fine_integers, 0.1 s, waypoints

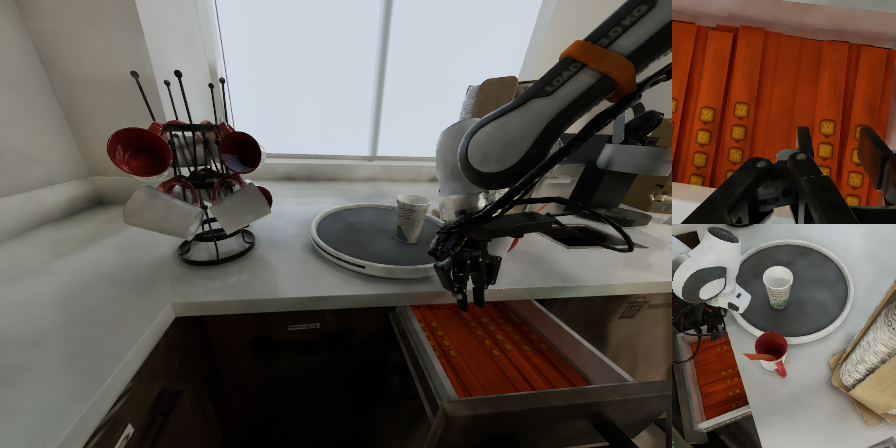R 387 73 10, -36 8 -93, 37 93 -6, 36. Camera 271 494 326, 74 -53 -41, -57 -82 3
38745,7308,983,-5366,-27086,-129,3563

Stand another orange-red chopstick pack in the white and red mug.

35442,9120,-3138,-6495,-28733,43,3511
